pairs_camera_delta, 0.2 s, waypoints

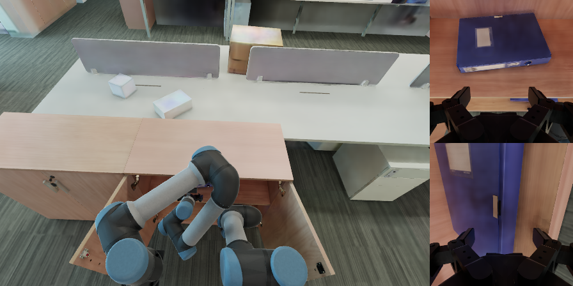R 34 606 1706, -17 -9 98, -4 100 9, 85. L -144 318 1248, 0 -2 100, 100 4 0, 85. Camera 1757, 3 -62 -78

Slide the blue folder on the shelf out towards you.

R: position x=-1 y=-4 z=+0 rotation rx=+0.9 ry=-0.1 rz=+0.0 grip=+1 | L: position x=+0 y=+0 z=+0 rotation rx=+0.4 ry=-0.4 rz=+0.0 grip=+1
